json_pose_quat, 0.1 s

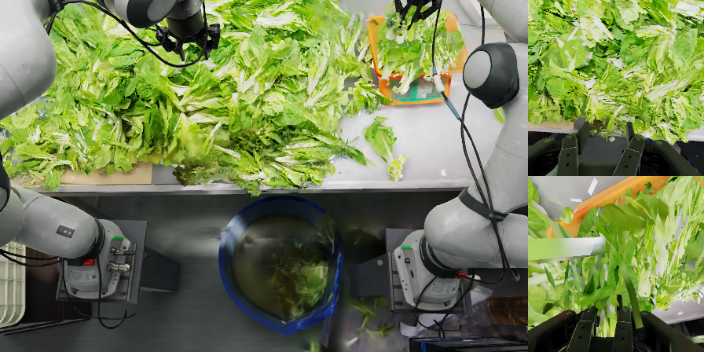R 651 -404 207, -37 13 -92, -33 -94 0, 22. L 407 173 375, 0 0 -100, 9 -100 0, 54. Camera -152 -13 1193, 31 1 -95, 3 -100 0
{"right": {"position": [0.651, -0.404, 0.207], "rotation": [0.031, -0.966, 0.166, 0.195], "gripper": 0.022}, "left": {"position": [0.407, 0.173, 0.375], "rotation": [0.002, -0.999, -0.043, 0.000], "gripper": 0.054}}

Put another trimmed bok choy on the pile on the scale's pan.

{"right": {"position": [0.655, -0.404, 0.194], "rotation": [0.033, -0.967, 0.167, 0.188], "gripper": 0.021}, "left": {"position": [0.407, 0.172, 0.376], "gripper": 0.053}}
